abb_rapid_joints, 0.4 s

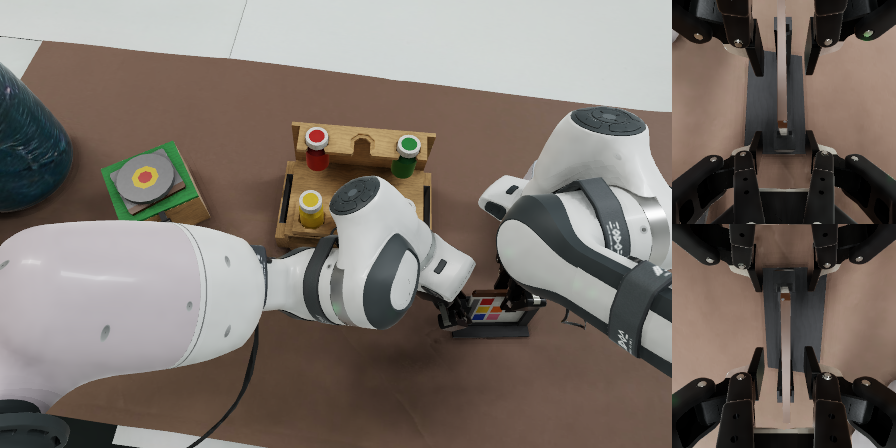R joints 6 -1 14 -130 4 115 -78, 409 -235 97, -26 -4 -96, 96 13 -27, 35. L joints -31 26 -26 -112 -45 153 67, 390 -175 52, -13 -59 -79, -96 -13 25, 44. Camera 181 24 777, 42 4 -91, 13 -99 1
T_ROB_R: MoveAbsJ [5.7,-1.3,14.5,-130.0,3.8,114.6,-77.8], vmax, fine, tool0;
T_ROB_R: g_MoveTo 35.3;
T_ROB_L: MoveAbsJ [-31.4,26.1,-25.6,-112.5,-44.7,153.4,66.6], vmax, fine, tool0;
T_ROB_L: g_MoveTo 44.1;

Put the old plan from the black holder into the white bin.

T_ROB_R: MoveAbsJ [5.7,-1.3,14.5,-130.2,4.2,115.0,-77.8], vmax, fine, tool0;
T_ROB_R: g_MoveTo 35.8;
T_ROB_L: MoveAbsJ [-31.2,25.8,-25.7,-112.7,-44.6,153.2,66.2], vmax, fine, tool0;
T_ROB_L: g_MoveTo 43.6;
